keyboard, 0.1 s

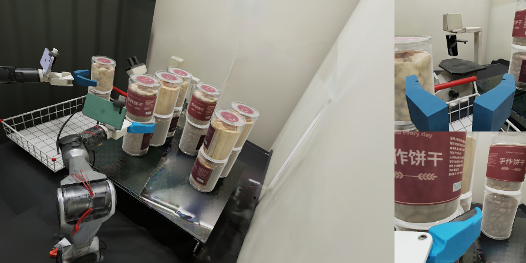R -103 466 762, 40 2 92, 92 -3 -40, 120. L -374 473 1018, 82 -5 57, 57 -1 -82, 119. Camera 800, 15 51 85, 96 -29 0

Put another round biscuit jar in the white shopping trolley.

R> d2 w4 L> d6 r4 s11 e1
